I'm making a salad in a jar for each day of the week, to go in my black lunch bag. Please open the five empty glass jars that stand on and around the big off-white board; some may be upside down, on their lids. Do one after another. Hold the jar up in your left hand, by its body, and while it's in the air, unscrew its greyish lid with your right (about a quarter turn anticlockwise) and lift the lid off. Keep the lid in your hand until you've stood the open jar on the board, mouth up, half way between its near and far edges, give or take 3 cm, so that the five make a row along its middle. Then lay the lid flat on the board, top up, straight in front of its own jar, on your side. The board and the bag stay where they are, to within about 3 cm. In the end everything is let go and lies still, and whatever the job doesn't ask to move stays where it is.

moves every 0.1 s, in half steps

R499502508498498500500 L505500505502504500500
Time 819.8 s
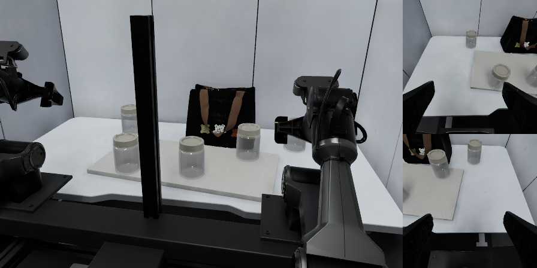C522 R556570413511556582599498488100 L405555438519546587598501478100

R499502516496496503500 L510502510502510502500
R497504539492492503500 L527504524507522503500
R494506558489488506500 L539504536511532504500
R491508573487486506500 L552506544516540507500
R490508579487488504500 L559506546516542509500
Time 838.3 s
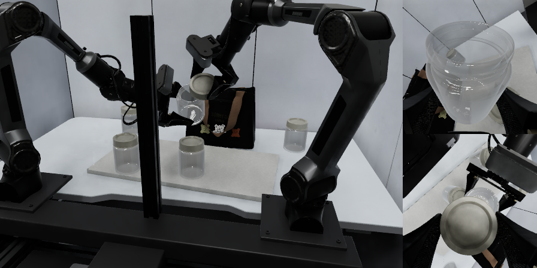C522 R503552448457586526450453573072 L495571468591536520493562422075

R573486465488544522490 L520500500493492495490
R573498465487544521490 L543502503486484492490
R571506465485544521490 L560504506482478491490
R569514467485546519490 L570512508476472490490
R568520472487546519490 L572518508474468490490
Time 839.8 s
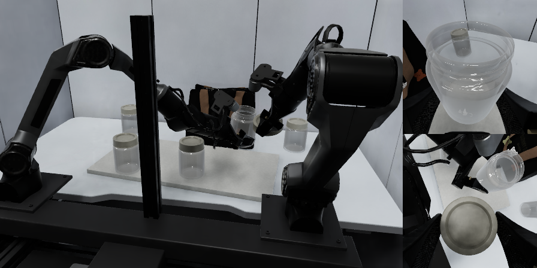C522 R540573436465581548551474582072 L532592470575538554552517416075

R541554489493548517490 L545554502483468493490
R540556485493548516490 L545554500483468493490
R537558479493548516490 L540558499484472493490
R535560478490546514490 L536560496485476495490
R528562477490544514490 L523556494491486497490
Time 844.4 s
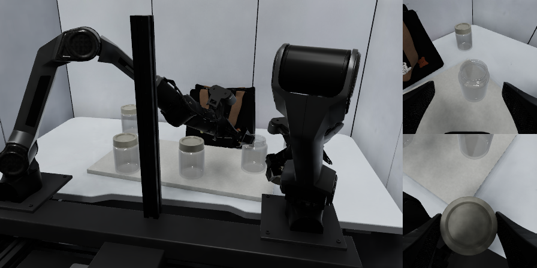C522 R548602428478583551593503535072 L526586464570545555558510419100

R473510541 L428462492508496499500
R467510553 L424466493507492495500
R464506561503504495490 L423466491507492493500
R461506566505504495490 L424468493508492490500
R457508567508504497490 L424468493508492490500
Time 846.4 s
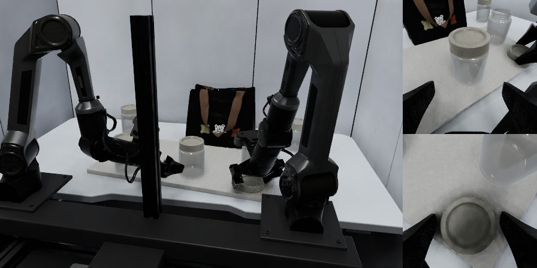C522 R532618446481585550594501533089 L479603451568544558564503423100

R502468500
R503454493502498502500 L500498502
R504452489 L500496502
R500454490499498504500 L498496502
R501460494 L499496504
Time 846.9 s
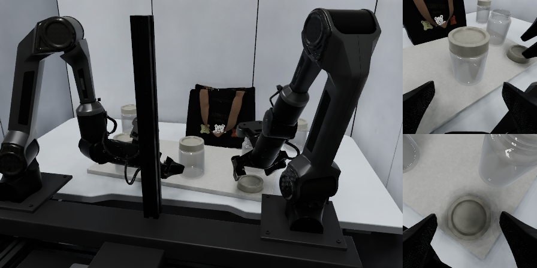C522 R533610444479584550594502535089 L479603451569542559564503423100

R501464496
R502472498
R502476500
R502476502
R500474502
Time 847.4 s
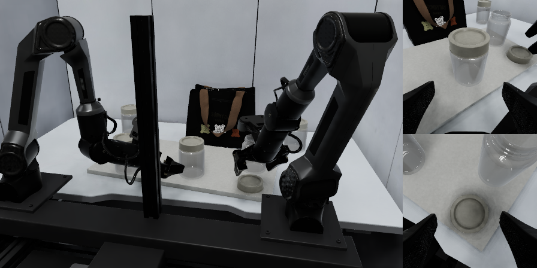C522 R533606443479584550594503535089 L479603451569542559564503423100

R500474502
R500476502
R500482502
R501488504
R501490504
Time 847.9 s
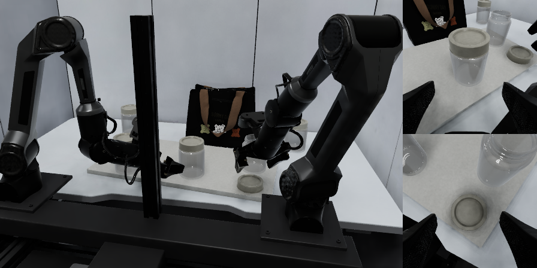C522 R533604442479584550594503534089 L479603451569542559564503423100

R499490504
R499490504
R499492504
R500496502
R500498502
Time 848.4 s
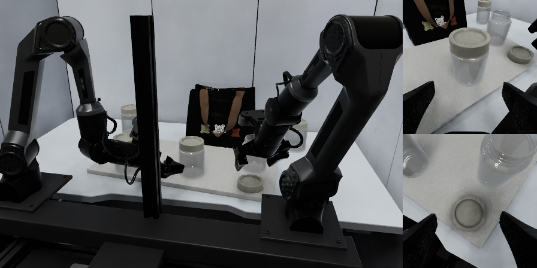C522 R533603443479584550594503534089 L479603451569542559564503423100

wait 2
L505504505
L512508508
L528516521
L546520530
L555524535
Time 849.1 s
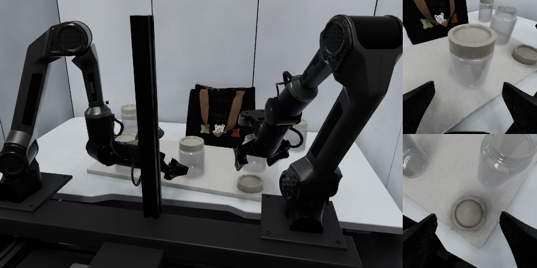C522 R533603443479584550594503534089 L483606455568543560565503424100

L555524535
L548524532
L544522529
L539520524
L536516520
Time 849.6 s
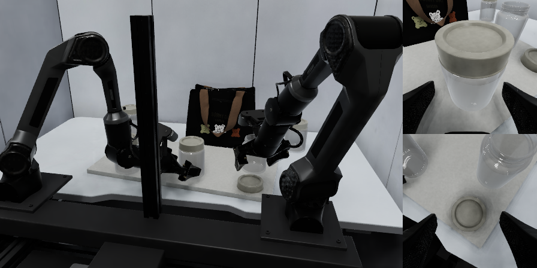C522 R533603443479584550594503534089 L491611462568542560565502424100

L529514515
L524510512
L517506507
L513502502
L508500499500504500463
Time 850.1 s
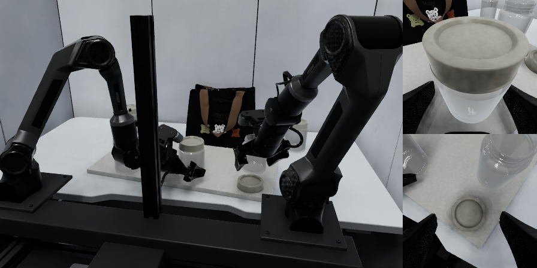C522 R533603443479584550594503534089 L493613464568542560565502424093

L508500499500504500463
L508500499500502500477
L506500499500502500489
L506500499500502500489
L504500499500500500489
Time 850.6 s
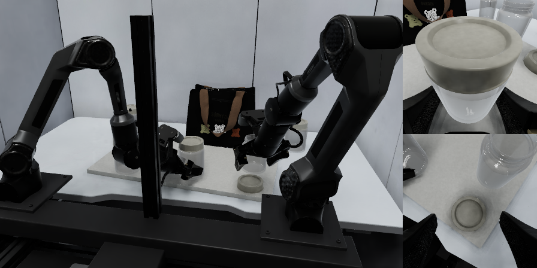C522 R533603443479584550594503534089 L494613464569542559565502424075

R492488501502496500508 L504482499
R484476501506494499508 L502466500
R462446503514486500500 L500434502507510503490
R448420505520482498500 L499402506516518499490
R444414506524482496500 L498402513524522496490
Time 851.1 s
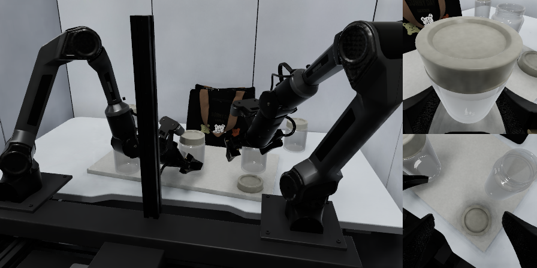C522 R527594444474579555590499543096 L494607464570544555559506420075

R448418503524486496500 L498418513526526495490
R454424502521488494500 L498438511524526498490
R472448501516494497500 L499452504518520497490
R470448501518494497500 L501448504519522495490
R462444501520492497500 L499440506523526494490
